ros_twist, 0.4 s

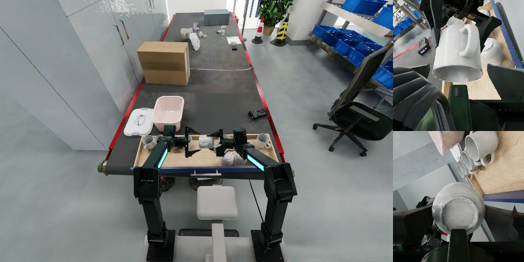R 458 2 226, 31 91 -29, -48 -11 -87, 76. L 451 62 237, 26 -88 -39, -83 0 -55, 85. Camera -66 53 959, 64 3 -77, 1 -100 -3

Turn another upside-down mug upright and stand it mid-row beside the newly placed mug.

right_twist: {linear: {x: 0.000, y: 0.000, z: 0.000}, angular: {x: 0.00, y: 0.00, z: 0.00}}
right_gripper: {position: 0.034}
left_twist: {linear: {x: 0.018, y: -0.045, z: -0.032}, angular: {x: 0.00, y: 0.00, z: 0.00}}
left_gripper: {position: 0.086}
